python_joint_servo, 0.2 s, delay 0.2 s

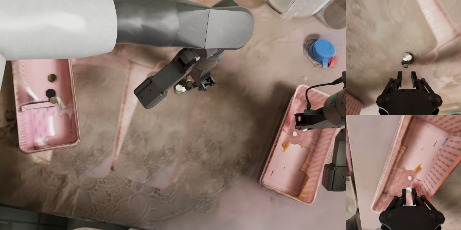R joints 102 63 -124 -110 -34 -48 51, 337 -284 54, 0 0 -100, -18 98 0, 13. L joints -90 4 112 -74 31 -59 -49, 398 -36 45, 0 0 -100, 71 71 0, 22. Camera 145 25 847, 20 -4 -98, 16 -98 8
right.servo_j([1.774, 1.105, -2.158, -1.919, -0.592, -0.837, 0.894])
right.gripper.move(0.013)
left.servo_j([-1.578, 0.063, 1.951, -1.287, 0.538, -1.032, -0.849])
left.gripper.move(0.022)

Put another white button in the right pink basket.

right.servo_j([1.701, 1.076, -2.165, -1.882, -0.665, -0.800, 0.834])
right.gripper.move(0.011)
left.servo_j([-1.504, 0.050, 1.952, -1.244, 0.625, -1.020, -0.810])
left.gripper.move(0.021)
